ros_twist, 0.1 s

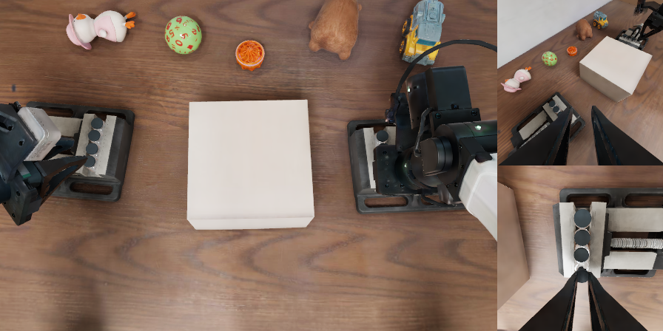R 319 -211 82, 15 2 -99, 5 -100 -1, 15. L 303 226 204, 52 -59 -62, -75 -66 0, 26. Camera 151 -2 712, 27 1 -96, 3 -100 -1

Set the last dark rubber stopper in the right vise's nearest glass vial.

right_twist: {linear: {x: -0.015, y: -0.008, z: -0.044}, angular: {x: -0.01, y: 0.13, z: -0.03}}
right_gripper: {position: 0.011}
left_twist: {linear: {x: 0.000, y: 0.000, z: 0.000}, angular: {x: 0.00, y: 0.00, z: 0.00}}
left_gripper: {position: 0.027}
